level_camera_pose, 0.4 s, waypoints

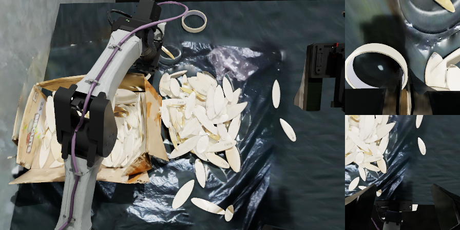R 274 385 184, -1 87 50, 100 0 1, 87. L -74 669 419, 9 94 34, 97 0 -24, 8. Camera 699, 0 93 36, 100 0 0
R569596296499587550600500501087 L481667355509594534597500476008

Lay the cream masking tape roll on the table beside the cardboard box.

L482640356513585551597500476000
